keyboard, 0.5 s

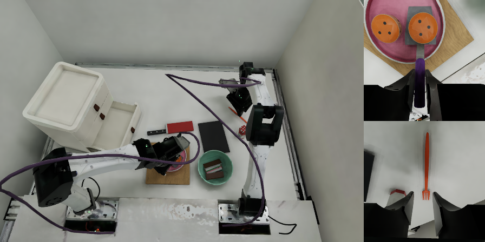R 306 898 535, -1 100 3, 78 -1 63, 31. L -56 870 253, 26 93 26, 72 0 -70, 16. Camera 963, 2 88 47, 100 -2 0

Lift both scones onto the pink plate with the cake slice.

L> d3 r7 w2 k3 j3 x16
